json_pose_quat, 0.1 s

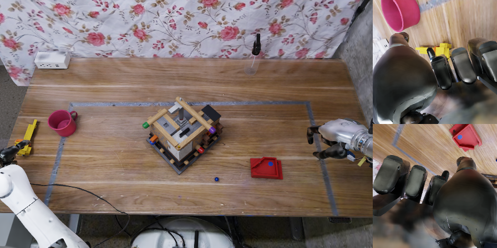R 468 -382 272, -3 25 -97, -99 -11 0, 27, tips 1 -153 238, 3 -188 239, 9 -150 145, 31 -152 139, 49 -153 126. L 521 570 126, 72 -45 -53, -7 72 -69, 45, tips -36 144 228, -35 200 226, -17 159 128, 3 163 122, 21 171 111. Camera 109 -12 1041, 49 1 -87, 2 -100 0
{"right": {"position": [0.468, -0.382, 0.272], "rotation": [0.086, -0.740, 0.660, 0.094], "gripper": 0.027, "thumb": [0.001, -0.153, 0.238], "index": [0.003, -0.188, 0.239], "middle": [0.009, -0.150, 0.145], "ring": [0.031, -0.152, 0.139], "little": [0.049, -0.153, 0.126]}, "left": {"position": [0.521, 0.570, 0.126], "rotation": [0.352, -0.175, 0.857, -0.333], "gripper": 0.045, "thumb": [-0.036, 0.144, 0.228], "index": [-0.035, 0.200, 0.226], "middle": [-0.017, 0.159, 0.128], "ring": [0.003, 0.163, 0.122], "little": [0.021, 0.171, 0.111]}}

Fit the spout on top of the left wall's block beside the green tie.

{"right": {"rotation": [0.087, -0.739, 0.661, 0.095], "gripper": 0.029, "thumb": [0.002, -0.154, 0.238], "index": [0.003, -0.187, 0.239]}, "left": {"position": [0.521, 0.599, 0.118], "rotation": [0.367, -0.211, 0.838, -0.345], "gripper": 0.048, "thumb": [-0.036, 0.145, 0.228], "index": [-0.035, 0.199, 0.225]}}
